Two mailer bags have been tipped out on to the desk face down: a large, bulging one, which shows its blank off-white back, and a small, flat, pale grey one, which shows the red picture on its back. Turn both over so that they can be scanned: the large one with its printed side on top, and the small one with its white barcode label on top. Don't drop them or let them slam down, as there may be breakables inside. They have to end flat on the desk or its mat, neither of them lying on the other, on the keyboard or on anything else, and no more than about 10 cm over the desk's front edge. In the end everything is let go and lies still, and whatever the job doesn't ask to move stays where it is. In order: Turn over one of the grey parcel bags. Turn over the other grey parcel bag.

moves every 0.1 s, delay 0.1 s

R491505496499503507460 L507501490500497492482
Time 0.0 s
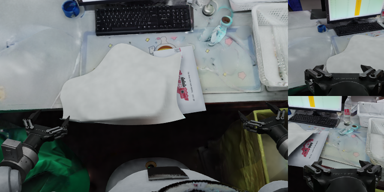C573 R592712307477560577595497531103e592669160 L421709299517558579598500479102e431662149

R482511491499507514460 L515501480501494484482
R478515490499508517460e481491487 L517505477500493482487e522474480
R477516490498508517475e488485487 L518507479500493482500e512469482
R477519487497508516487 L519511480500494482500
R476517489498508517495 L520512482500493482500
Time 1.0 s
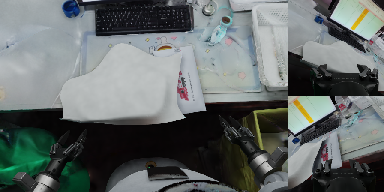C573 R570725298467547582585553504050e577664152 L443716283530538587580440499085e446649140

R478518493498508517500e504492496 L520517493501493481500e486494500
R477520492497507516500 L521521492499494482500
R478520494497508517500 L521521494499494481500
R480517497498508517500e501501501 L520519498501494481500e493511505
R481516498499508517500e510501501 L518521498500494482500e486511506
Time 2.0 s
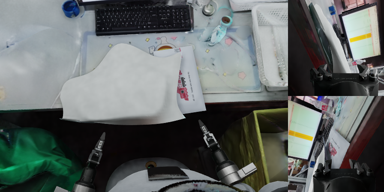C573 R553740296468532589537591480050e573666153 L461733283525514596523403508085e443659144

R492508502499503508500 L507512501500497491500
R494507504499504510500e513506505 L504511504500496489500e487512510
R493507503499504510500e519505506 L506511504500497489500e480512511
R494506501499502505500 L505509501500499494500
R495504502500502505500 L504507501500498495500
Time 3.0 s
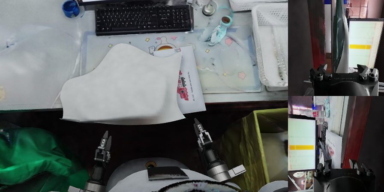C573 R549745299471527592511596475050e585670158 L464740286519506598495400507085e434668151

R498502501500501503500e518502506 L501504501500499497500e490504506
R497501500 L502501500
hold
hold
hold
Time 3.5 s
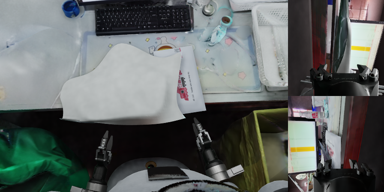C573 R548745299472526592508596475050e588672161 L464741286518506598492401507085e433671154

hold
R497501509 L503501515
R495501518 L506503529
R494500521500501500500e509515515 L506500534
R493500522e512515516 L506501533e495519519
R491501523 L507502534e493520521
R493500523 L508502534
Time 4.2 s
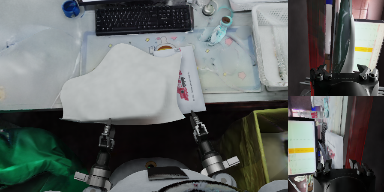C573 R545746309472527592509596474050e590678166 L467743302518506598493401507085e433679161

R494500523 L507502531
R493500524e508515519 L505503530
R495499515e510509514 L503501518499499499460e497510513
R497499504 L501501506499499499460e495503505
L502501499500501500460
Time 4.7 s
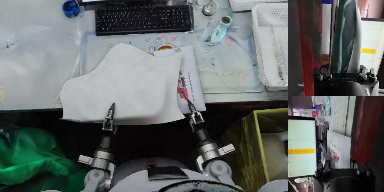C573 R543745318472526592508596475050e591684172 L469744313518506598492401508059e432686168

L501500500500500500460
L501499500500500500460
L501499500500500500460
R501501499500501501460 L500488500
R500501499500501501460 L499477500
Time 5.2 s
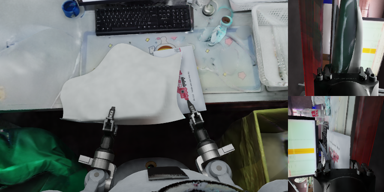C573 R543746318473526592508596475039e592684173 L469743313518507598492401509059e430685168

R500501500500500500461e509499503 L484474500
R500499500500500500480e512499505 L470475502
R500499501500499500487 L476485501
R499499501500500500488 L478490500
R500499501500500500488 L474492500
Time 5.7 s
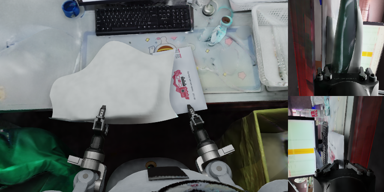C573 R543746317472527592508596474012e594684173 L460736312519507598492401509059e425680165

R501500501500500500488 L469493501
L477493501
R500494500e509498502 L482495500
R500490500e510496501 L484496500
R499488500 L487496500
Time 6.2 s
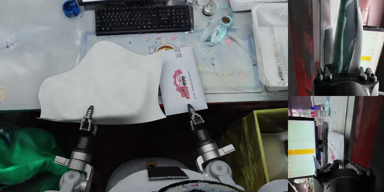C573 R543744318473527592508596475012e595683174 L448735312518507598492401509059e420676164

R499491499 L489496501
R500493498 L492495501
R500494499 L493495501
R501495499 L493496501
R501494499 L493496501
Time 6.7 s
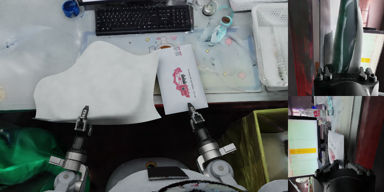C573 R542740318472527592508596475012e597682173 L444735312518507598492401509059e418675164

R502495499 L493496500
R501496499 L494496500
R501498499 L496496501
L498495501
L499495501
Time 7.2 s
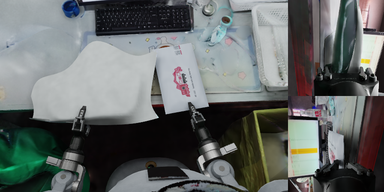C573 R542738318472526592508596475012e597681173 L442735311518507598492401509059e417675165

L499495502
L500495502
L500495502
L500496502
L500497501
L500498501
hold
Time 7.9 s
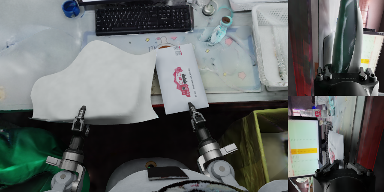C573 R543739318472527592508596475012e598681172 L442734312518506598492401508059e416674165

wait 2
R503497500501500495490 L498499501501500505490
R505493500502500490490 L496499502501501511490
R506489500503499486490 L490490506501501515490
R506488499504498484490 L486482509500501517490
R506488499504497485490 L483474513501501517490
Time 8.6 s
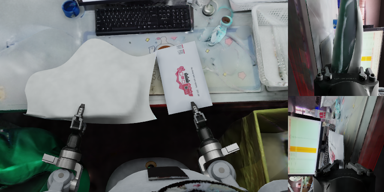C573 R546735318477527593527594479012e600679172 L438731314518510598513401507059e413672165

R505490499503497486490 L483471515501501516490
R503493500502498490490 L487480511501501511490
R503492499502498491490 L487481511500501511490
R504490499503497488490 L482481513499501514490e488489503
R503490499503498490490e503495497 L484478513501501511490e490492503
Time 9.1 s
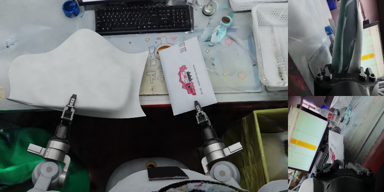C573 R549731317479527594548586486012e604676172 L430719321517514597537407507059e404666167

R504491500502498491490e501496497 L485478512500501510490
R505492500502498489490 L483478512498502512490
R505491500503497489490 L483472514499502512490
R504491500503497490490 L485470512499502512490
R505492500503498489490 L485471510499502512490
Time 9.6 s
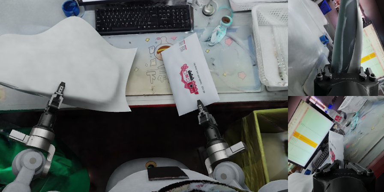C573 R551727317480527594564576492012e607674172 L422707327517520596555417507059e397659169

R505492500503498489490 L484468511499502513490e489486503
R502496499502498494490 L490481507499501508490e496493501
R503495500502498493490 L490479506500501508490
R504494500503498490490 L486476507498502511490
R505493500504498489490 L483468510499502512490
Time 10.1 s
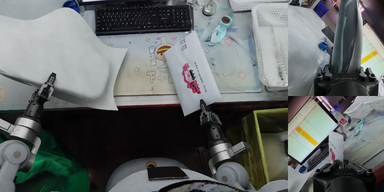C573 R553723317481525595576564498012e610672172 L415694331517526595569428507059e392652171

R505494499504497489490 L485469508498503513490
R505494499504497488490 L484470507497503515490
R505495500503498489490e501497498 L486473507499502512490
R505496500503498489490 L486472506499503513490
R506495500504498486490 L483471504497504516490
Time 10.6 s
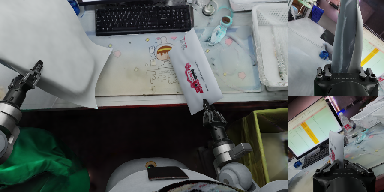C573 R556720317482522596588547506012e613670172 L409680334517534592584446504059e387646173

R504497500503498490490 L486476504499502511490
R504497500504498490490 L488479503500503512490
R506496499505498486490 L486479501498505516490
R508499499505498484490 L485472501500506518490
R507499499506498484490 L485476499500505518490
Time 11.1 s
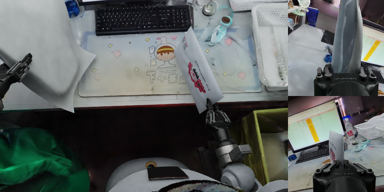C573 R558718317483517597596523513012e613668172 L405667335516541590596471496059e384641175

R508501499506499484490e493502496 L487482497501505517490e495475498
R507502499505500484490e490503495 L491483496502506518490e496470495
R508503500505501484490 L493490492501506518490
R507504500505501484490 L495492491503506517490
R507505500505502484490 L497497490504506517490
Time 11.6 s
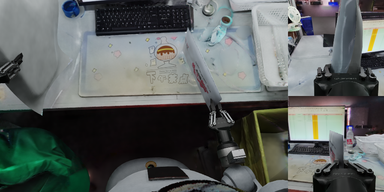C573 R562718317486511598598491515012e611669171 L402660332514545588598503483059e384632173

R507505500506502484490 L498500489504505517490e508480485
R506507500506502485490 L501503488505505516490e510481482
R506508500505502485490 L503508486506505516490
R505508501505503484490 L506513485507505516490
R505509501505504484490e482511498 L509517485507504516490
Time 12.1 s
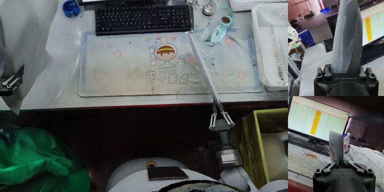C573 R565720317492502600592461509012e605673170 L405663325510540591590536474059e389627165

R505511500504504484490 L511521485507503516490e517505481
R506511500504504484490 L513523484508503515490e517509482
R505511501504504485490 L515524486508502514490
R504512501503504485490 L515527487508500514490
R502509501502503490490 L510519491505500508490e507507494
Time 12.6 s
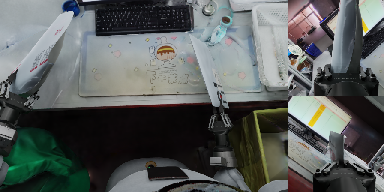C573 R568725317498495600576435498012e599678170 L412675318504530595572565477059e395628159

R502509501502502491490 L511520492504500507490e506513496
R503509501502503488490 L510522493508498511490
R503510500502503490490 L512525491505499508490
R501509500502502490490 L512526493504499509490
R502511501502503488490 L511527495506497512490
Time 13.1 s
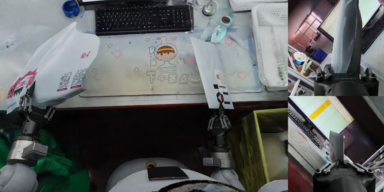C573 R569728317501491600563423492012e595681172 L418686314499522597560578483059e395633160

R502510501502503490490 L513529494505498510490
R501511501501502490490 L512529495505497510490e499531510
R502511501501502488490e503507510 L512530496505496511490e505539509
R502510501502503489490e503508511 L512531495504496510490
R500510501502502489490 L511532496504496510490
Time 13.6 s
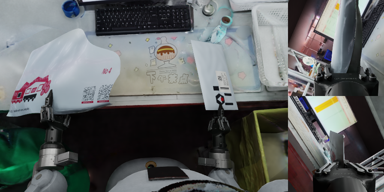C573 R571733317504487599545412486012e594685175 L426702312491514599543590491059e394648166

R500510501501501489490 L510533497504496511490
R501510501501502489490 L511534497504496512490
R500506501501501493490 L506521498502498507490
R499508501501501494490 L505522499501498507490e522523496
R500509501501501491490 L506526500503497510490e531531496
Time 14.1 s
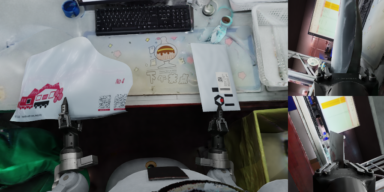C573 R572737317504484599530406483012e593688178 L431715312485507599526596497059e402665169

R501512501501501489490e505506511 L507537497502496510490
R500508501501501493490e507504510 L504525497501498508490
R499509502500500493490 L504524499501499508490
R499510501501501492490 L503525500503499509490e530522498
R500511501501501492490 L503528499502498508490e534522496
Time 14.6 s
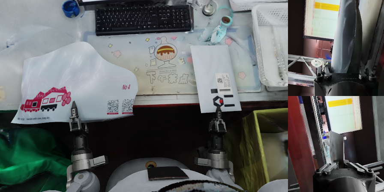C573 R572741317503481598514403481012e594690182 L435729312481502598511599500059e412676170

R499508501500500495490 L500520497500498505490
R499506501500500497490 L500513499501500504490
R499506501501500497490 L501511500502500504490
R499507501501500497490e504504508 L502512499501500504490e521509497
R498506501500500497490e505503508 L502509498501500503490e522507494
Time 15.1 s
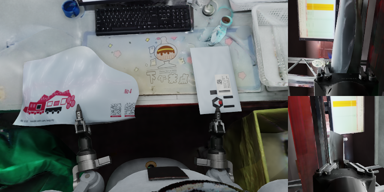C573 R572745317502480598508402480012e594692184 L435739312479501598503600499059e421682170

R498504501 L499508498
R499503501500500498490 L500505498501500502490
R499503501 L501503499
R498503501 L502504499e510503498
R498503501 L502504499501500501490e512504498
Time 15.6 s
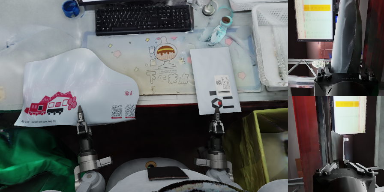C573 R573747317502481598505402481012e594693186 L435742311479501598501600500059e426685169

R498503501501500499490 L501505499
R498502502 L500504499
R498501502e504501504 L501502498
R498500501e505500503 L501502498
R498499501 L501502498
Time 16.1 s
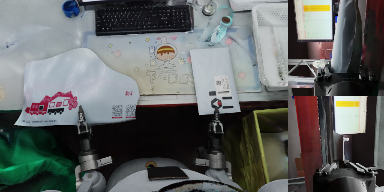C573 R572748317502480598504402480012e594693187 L435743312479500598500600500059e429686170

L501501498
L501501498
L501501498
L501501498
hold
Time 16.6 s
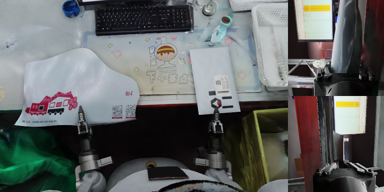C573 R572748317502480598504402480012e595693187 L435743312478500598500600500059e429686170

hold
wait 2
R500500500500500500519 L501500500500500501522
R500500500500500500519 L501500500500500501522
R500500500500500500516 L500500500500500500519
R500501500500500500505 L499500500500500500506
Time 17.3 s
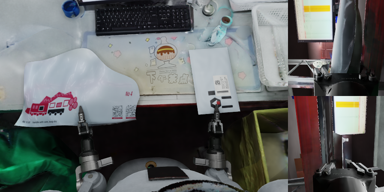C573 R572748317502480598504402480029e595693187 L435743311479500598500600500078e429686169

hold
hold
hold
R500500485500500500531 L500500485500500500523
R501500470500500500531 L501500470500500500523
R501503466499499500522 L501503467499500500516
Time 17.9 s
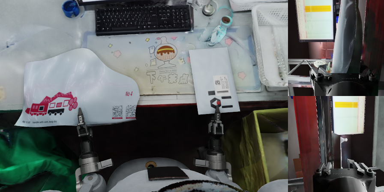C573 R572747312502479598504402479055e595692185 L435743305479499598500600501097e429683167

R502502466499499500506 L501500469499500500505
R502499465 L501498468
R502500466 L501499469
R502500475 L501499478
R502487474 L501486475
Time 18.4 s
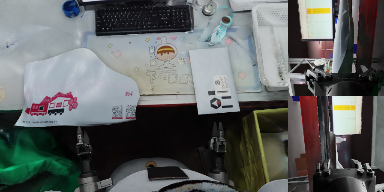C573 R573748296501480598504402480060e596685177 L436743290479500598500600499101e429675158

R502474467 L501473468
R501482476 L501481479
R501494492e497492491 L500492496
R501498501e495499497 L499496503
L499498502
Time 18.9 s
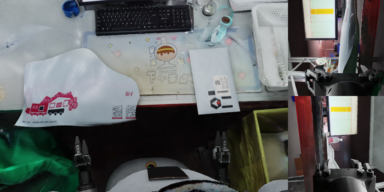C573 R573741288501479598504402479060e598679171 L437737282479501598500600499101e429667153

hold
hold
hold
hold
hold
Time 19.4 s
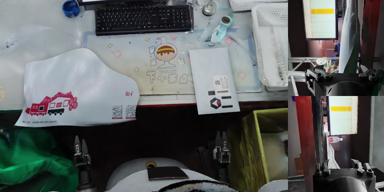C573 R574741288501480598504402480060e598679170 L437736282479500598500600500101e429667153

hold
hold
hold
hold
hold
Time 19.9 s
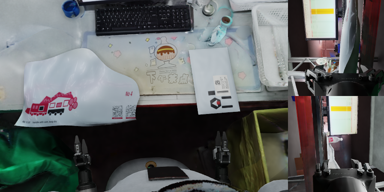C573 R574741288501480598504402480060e597679170 L436736282479500598500600500101e429667153

hold
hold
hold
hold
hold
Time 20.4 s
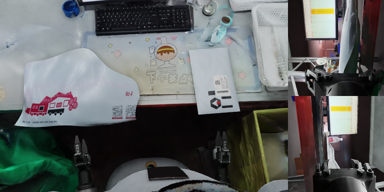C573 R574741288501480598504402480060e597679170 L436736282479500598500600500101e429667153

done
